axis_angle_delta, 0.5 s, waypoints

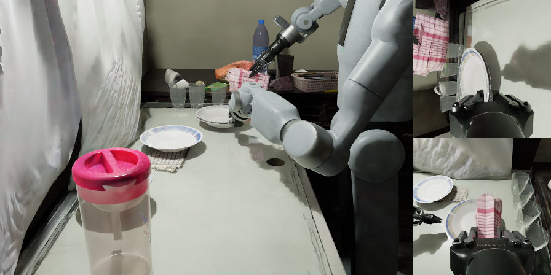R 328 -472 185, 69 16 -71, 17 -98 -5, 38. L 396 -278 60, 22 -83 -51, -13 49 -86, 16. Camera 359 1105 553, 8 -92 -38, -100 -9 0

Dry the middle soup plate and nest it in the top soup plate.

right position: 2.5 2.4 -1.3; rotation: 0.61 -0.28 0.74 0.2; gripper: 3.3
left position: 0.6 -1.3 -0.4; rotation: -0.03 -0.63 0.78 0.2; gripper: 1.6
